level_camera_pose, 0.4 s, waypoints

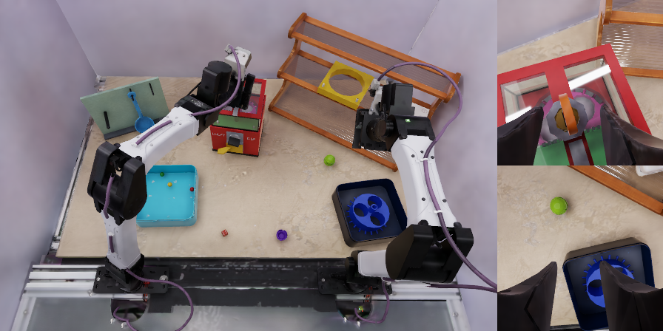R 329 745 484, 3 82 57, 100 2 -8, 44. L -12 729 657, 40 39 83, 90 1 -44, 58. Camera 963, 2 88 48, 100 -2 0
R582686371503582557600502492044 L497682414540539583590501456058

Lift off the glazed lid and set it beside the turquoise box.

R582686371503582557600501492045 L497682414540538583590501457016
